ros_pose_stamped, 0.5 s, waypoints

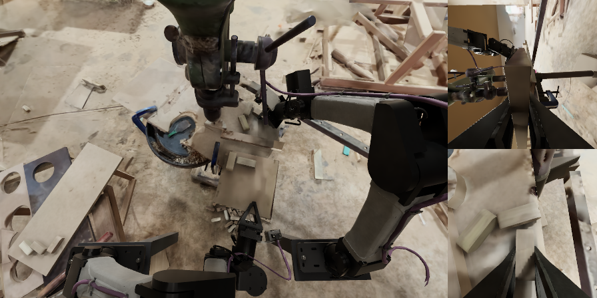R 463 -156 12, 34 46 -82, 79 -61 -1, 22. L 135 -97 26, 97 -25 -4, -4 2 -100, 18. Camera 107 -3 612, 35 -1 -94, -1 -100 1
right_pose: {position: {x: 0.4634, y: -0.1563, z: 0.0120}, orientation: {x: -0.858, y: -0.416, z: -0.268, w: 0.139}}
right_gripper: {position: 0.0224}
left_pose: {position: {x: 0.1348, y: -0.0965, z: 0.0264}, orientation: {x: -0.439, y: 0.574, z: -0.546, w: 0.424}}
left_gripper: {position: 0.0177}

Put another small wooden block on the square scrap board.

right_pose: {position: {x: 0.4441, y: -0.1619, z: 0.0544}, orientation: {x: -0.843, y: -0.444, z: -0.256, w: 0.161}}
right_gripper: {position: 0.0000}
left_pose: {position: {x: 0.1348, y: -0.0965, z: 0.0263}, orientation: {x: -0.439, y: 0.574, z: -0.546, w: 0.424}}
left_gripper: {position: 0.0000}
